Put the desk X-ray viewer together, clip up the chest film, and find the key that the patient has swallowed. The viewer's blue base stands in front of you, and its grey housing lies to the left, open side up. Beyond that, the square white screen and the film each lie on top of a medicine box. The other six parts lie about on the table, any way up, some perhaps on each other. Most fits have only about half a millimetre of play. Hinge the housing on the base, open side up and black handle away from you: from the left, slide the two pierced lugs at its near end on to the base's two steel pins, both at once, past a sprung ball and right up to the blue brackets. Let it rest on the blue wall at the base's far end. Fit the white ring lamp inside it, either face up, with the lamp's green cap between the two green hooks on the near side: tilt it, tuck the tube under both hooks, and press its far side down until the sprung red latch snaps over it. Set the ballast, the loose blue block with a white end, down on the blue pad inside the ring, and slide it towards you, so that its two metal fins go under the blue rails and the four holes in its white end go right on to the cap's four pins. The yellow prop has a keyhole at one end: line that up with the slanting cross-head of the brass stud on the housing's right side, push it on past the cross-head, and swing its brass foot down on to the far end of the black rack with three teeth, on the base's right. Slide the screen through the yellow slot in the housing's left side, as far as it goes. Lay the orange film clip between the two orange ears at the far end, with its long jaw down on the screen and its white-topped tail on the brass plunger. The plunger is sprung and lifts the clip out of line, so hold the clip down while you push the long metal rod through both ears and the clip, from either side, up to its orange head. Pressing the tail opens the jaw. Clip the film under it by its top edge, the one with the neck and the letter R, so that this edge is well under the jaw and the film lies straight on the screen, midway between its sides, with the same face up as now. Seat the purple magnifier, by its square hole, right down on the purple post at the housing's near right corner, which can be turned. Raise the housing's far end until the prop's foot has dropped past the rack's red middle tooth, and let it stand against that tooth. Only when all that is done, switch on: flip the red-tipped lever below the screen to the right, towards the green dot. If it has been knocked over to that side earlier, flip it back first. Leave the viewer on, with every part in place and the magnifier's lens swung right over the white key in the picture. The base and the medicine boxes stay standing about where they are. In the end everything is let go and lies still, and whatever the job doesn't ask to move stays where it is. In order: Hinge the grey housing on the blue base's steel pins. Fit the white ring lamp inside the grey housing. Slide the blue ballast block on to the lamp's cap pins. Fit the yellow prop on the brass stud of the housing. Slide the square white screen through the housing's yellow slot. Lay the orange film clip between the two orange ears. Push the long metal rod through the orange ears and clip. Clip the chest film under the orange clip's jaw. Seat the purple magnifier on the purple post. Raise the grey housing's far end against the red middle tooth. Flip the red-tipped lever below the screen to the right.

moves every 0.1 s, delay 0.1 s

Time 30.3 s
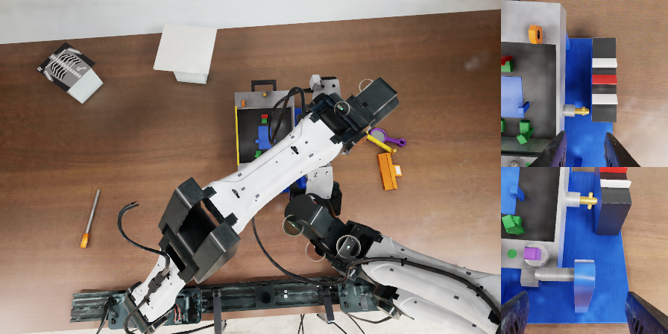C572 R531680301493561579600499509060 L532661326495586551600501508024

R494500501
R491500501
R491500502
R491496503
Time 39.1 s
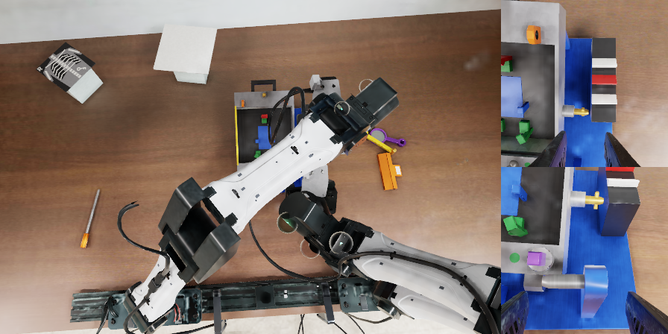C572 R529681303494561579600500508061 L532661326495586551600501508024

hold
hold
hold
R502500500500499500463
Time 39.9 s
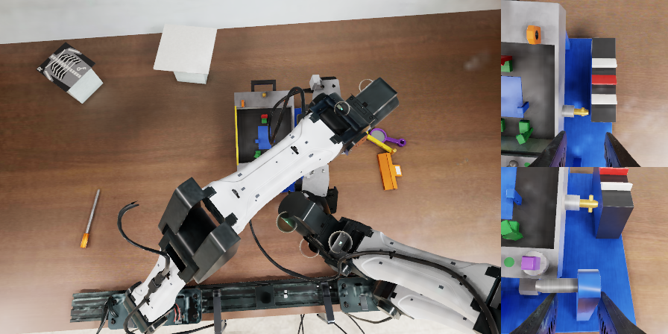C572 R530681303496560580600498506025 L532661326495586551600501508024

R502501498499497501500
R502501498499497501500
R502501498
R502501498
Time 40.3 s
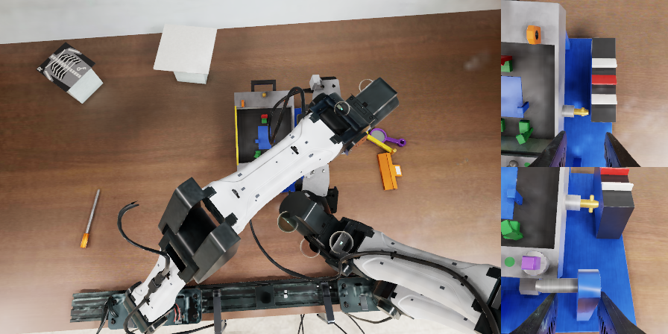C572 R530681303496560580600499507025 L532661326495586551600501508024

R502501498
R502501498
R502502499
R502502499
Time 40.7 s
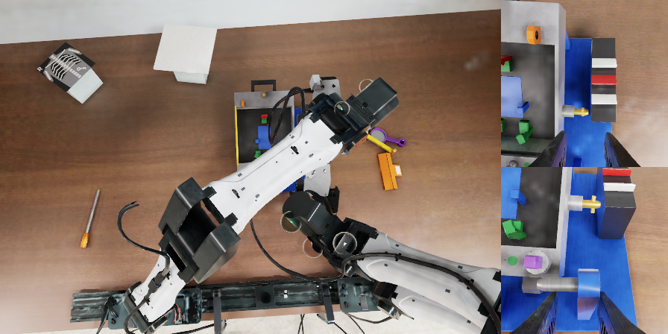C572 R530681303493560579600500509025 L532661326495586551600501508024

R502502499
R501502499
hold
R502492493501501500536
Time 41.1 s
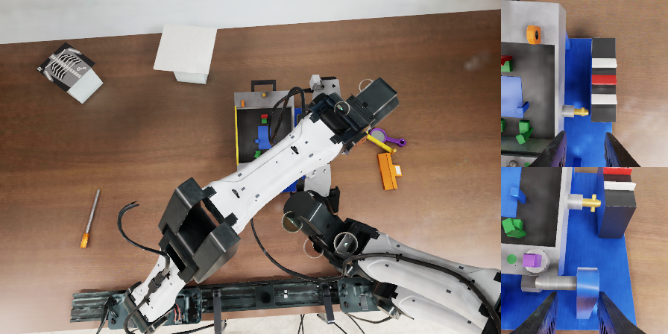C572 R530681303493561579600500509025 L532661326495586551600501508024

R503482487502501501536
R508474487504502502540
R511471491506503504525
R523474496505503504512
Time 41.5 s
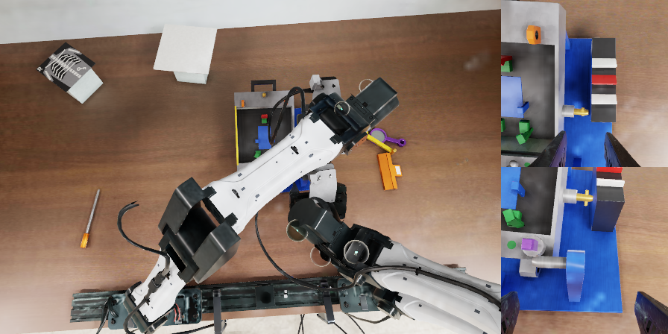C572 R533677298493561579599498510078 L532661326495586551600501508024

R532479498504503502500
R538485499 L496506499503501500521
R533491499 L493511499505501500521
R524495498499496498500 L488509497505502501511
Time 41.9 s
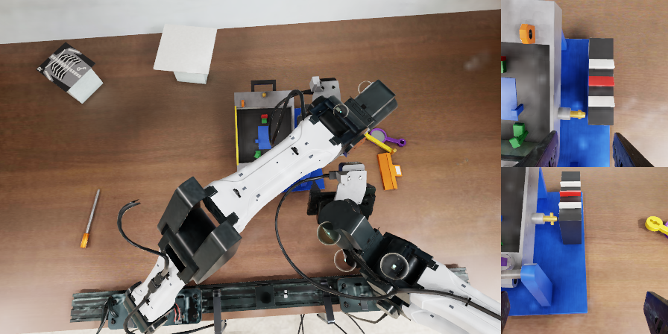C572 R545669298495556582600502504084 L533665326496586551600500508040

R510500498498495497500 L486499498508502500500
R501504497497494497500 L487492500510503499500
R497505497497496498500 L486491501510502500500
R498504498498497498500 L489490501507502501500
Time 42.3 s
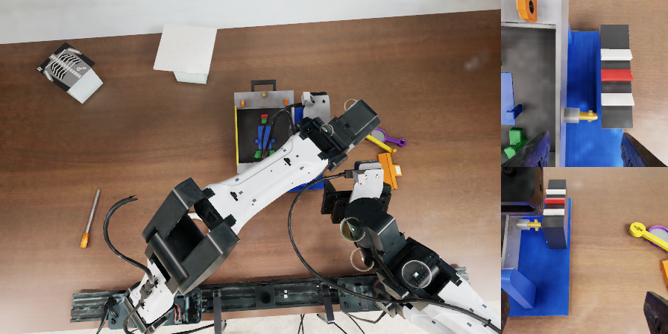C572 R549667298494556583600502506084 L530671325497583556600499506045

R499504498 L490491501506502502500
R499504498 L492491502506502501500
R500503499 L491490502507501500500
L491490502506501500500
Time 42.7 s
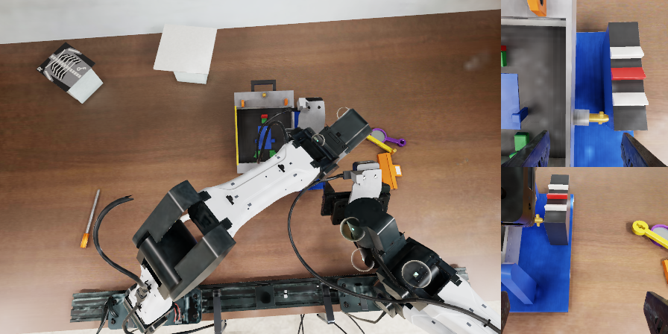C572 R549668297493556582600501508084 L527674325497581559600500504045

L491490502506501500500
L492490503506501500500
L493489503505501500500
L494487503504500500500
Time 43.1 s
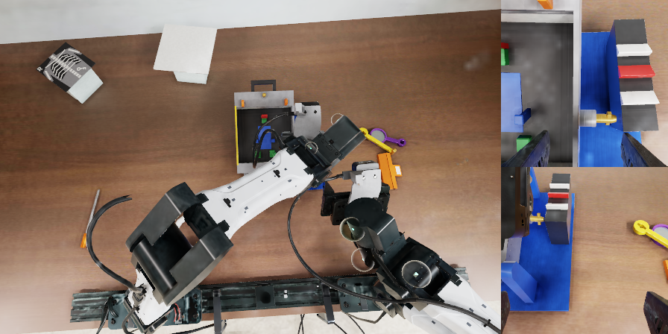C572 R549668297492557582600501509084 L526676324498579562600500503045

L496485504504500500500
L496483504504500499500
L497484504504500499500
L497484504504500499500
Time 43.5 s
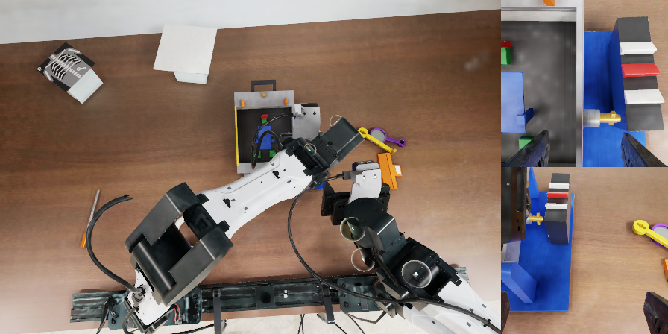C572 R549668297492557582600501509084 L525676324498578562600501502045

L498486504503500499500
L497492503
L498498501
hold
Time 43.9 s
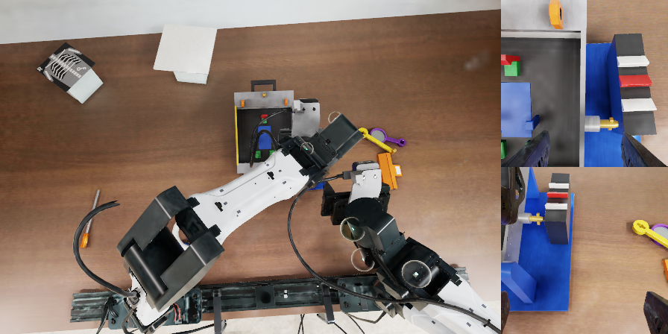C572 R549668297492557582600501509084 L525672325499576564600500502045

hold
hold
L500507505
L500511510
L499515512
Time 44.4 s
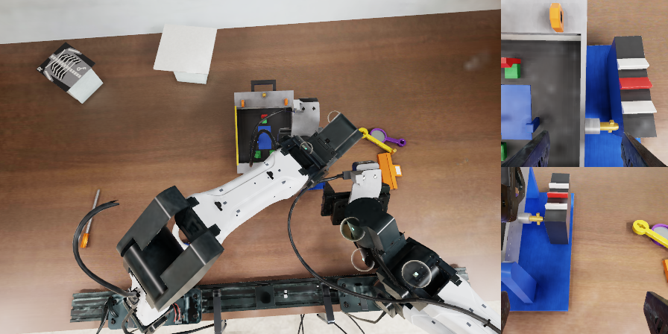C572 R549668297492557582600501509084 L525672326499576565600499503045

L498519509
L500524506497500503500
L501527505496500503500
L501529505496501503500
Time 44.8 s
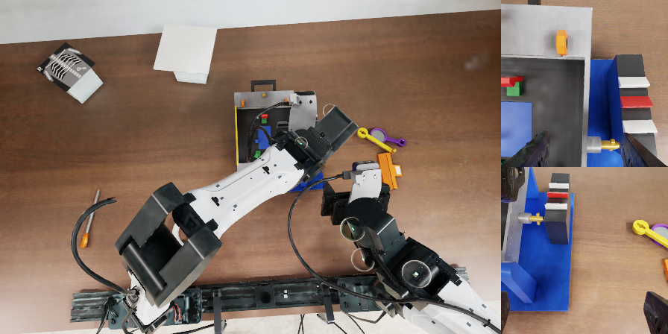C572 R549668297493557582600501509084 L524671330500574567600497503045

L502526506497501502500
L502524506497501502500
L501526504496501503500
L501525502495501503500
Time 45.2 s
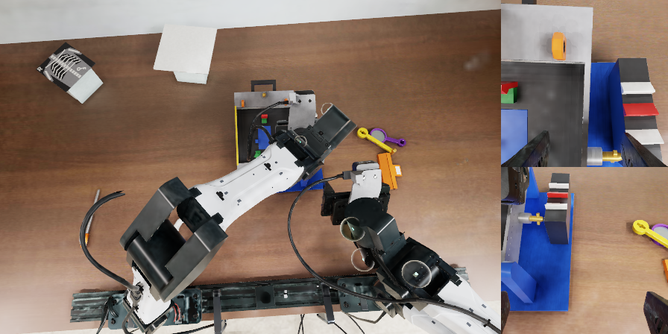C572 R549668297493557582600501509084 L524674332499574568600497504045

L502522501496501502500
L503519500496501502500
L504518500496501502500
L504518499496501501500
L504518500496501501500
